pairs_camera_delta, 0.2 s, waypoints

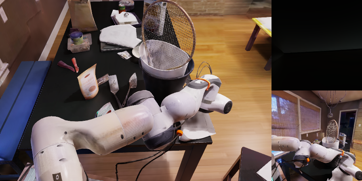R 307 -22 1275, -40 -30 87, -91 25 -33, 62. Camera 903, 0 -70 -71

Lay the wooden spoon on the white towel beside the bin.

position x=+3 y=+4 z=+3 rotation rx=-0.3 ry=+0.4 rz=-0.2 grip=-42
